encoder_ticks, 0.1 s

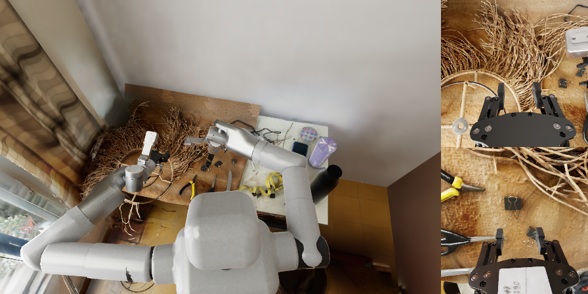R joints 80 7 -97 -60 50 62 35, 491 40 87, 7 19 -98, 94 -33 0, 44. L joints -74 80 85 -126 -101 26 32, 470 239 238, 76 -21 -62, -27 -96 0, 39. Camera -94 18 1224, 50 -3 -86, -7 -100 0
2959,2123,948,1360,2616,2750,2444,44,1211,2955,3016,613,903,2345,2411,39

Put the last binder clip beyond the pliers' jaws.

3015,2199,928,1280,2654,2755,2456,45,1211,2955,3016,613,903,2345,2411,40
